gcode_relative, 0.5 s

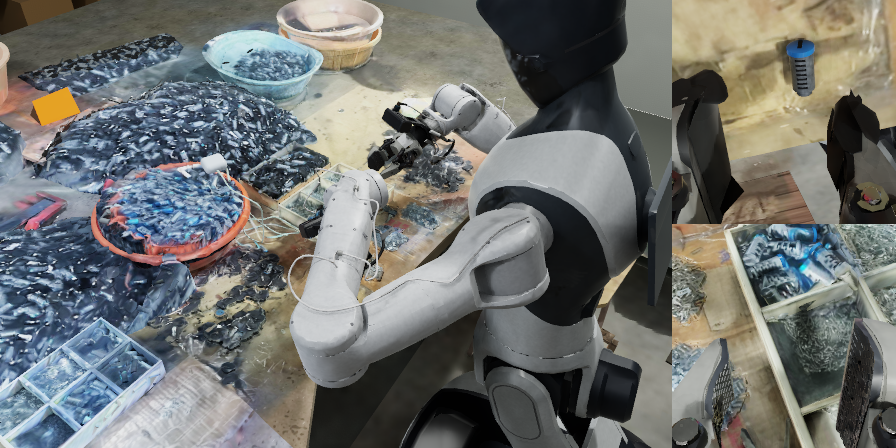R 404 -75 147, 39 80 -46, 90 -43 2, 45. L 312 189 49, 9 -5 -99, -34 -94 2, 38. Camera -132 896 928, 42 -63 -65, -83 -56 1

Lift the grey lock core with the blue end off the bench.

T1 G91 G1 X-5.6 Y29.4 Z-1.2 A-0.7 B1.2 C5.1 S45.0
T2 G91 G1 X-3.6 Y-5.5 Z-25.7 A2.4 B4.7 C5.4 S34.0
